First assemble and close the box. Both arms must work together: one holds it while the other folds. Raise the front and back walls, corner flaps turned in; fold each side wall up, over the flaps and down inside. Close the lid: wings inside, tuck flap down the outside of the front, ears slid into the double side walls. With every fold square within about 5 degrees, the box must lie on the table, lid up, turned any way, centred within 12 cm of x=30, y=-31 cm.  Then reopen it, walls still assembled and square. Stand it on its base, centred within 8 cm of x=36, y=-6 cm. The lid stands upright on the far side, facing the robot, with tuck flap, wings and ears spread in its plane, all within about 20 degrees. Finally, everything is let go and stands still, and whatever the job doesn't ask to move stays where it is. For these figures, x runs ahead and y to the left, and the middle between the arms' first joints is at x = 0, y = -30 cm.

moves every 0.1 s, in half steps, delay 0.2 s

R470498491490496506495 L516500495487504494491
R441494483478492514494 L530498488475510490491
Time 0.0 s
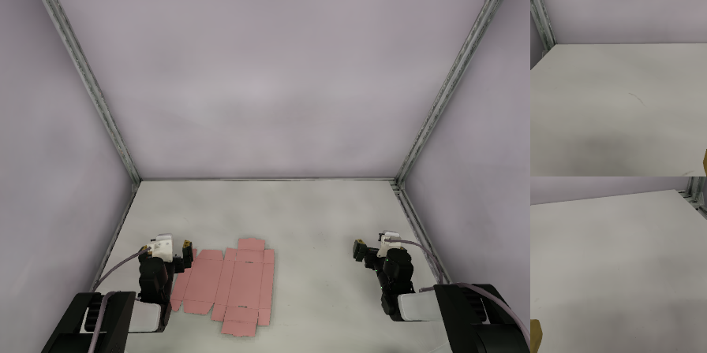C547 R588697365513535593599503485093 L422691362484525596599506515093

R444488483480492513500 L530492491476510489495
R439478487478494517494 L539486494472512487491
R438486485471496518494 L546504490463514483491
R447492484474498515500 L542510487466514484495
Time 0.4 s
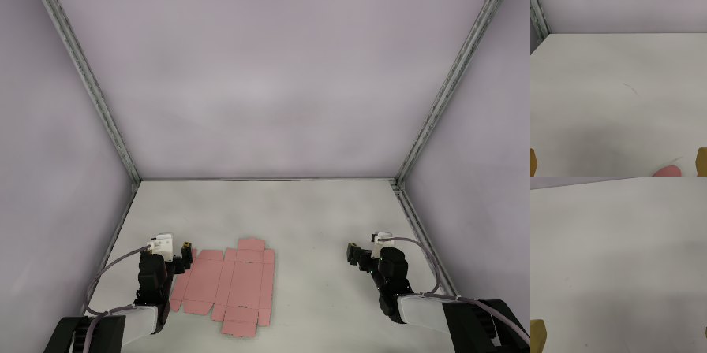C547 R581697362506544590599506490087 L423690360487533594599504512083

R445488481472498516494 L543506482463514483491
R440490477469498518494 L546506480460516483491
R450484482475498516500 L542498485469514484495
R442478480475498516494 L546492483468514483491
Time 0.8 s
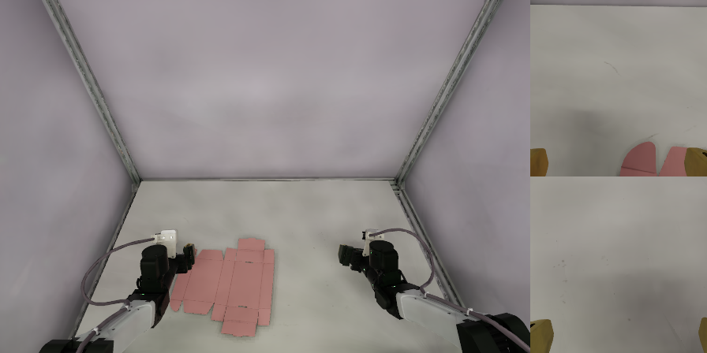C547 R571696360497556583599512495079 L428691359494549587600500507070

R434480476470496519494 L550494478462516482491
R439478479476496518500 L543490482470514483495
R434476478474494519494 L546488480469514482491
R429484472468494521494 L549496473462516482491
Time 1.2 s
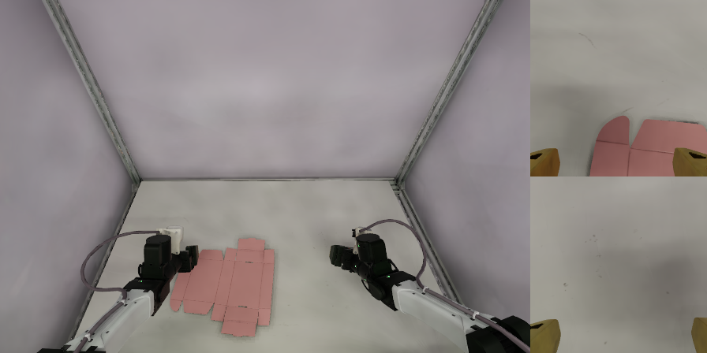C547 R561695357490567574598518496072 L434691357503562578600493501060

R438484478474494519500 L543492477469514484495
R430486476470492519494 L547494477466514484491
R426494469465492520494 L550502470459516481491
R436494474470492517500 L545502474466514484495
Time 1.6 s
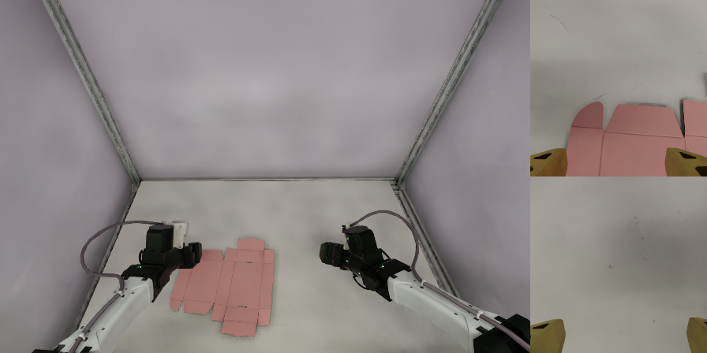C547 R552692354482573565597526498065 L439689356512572569599487497050

R429490472470492519494 L548498474465514482491
R426490469465492520494 L551498468459516481491
R433488474470492517500 L545496474466514484495
R427486471469490518494 L548494471462514482491
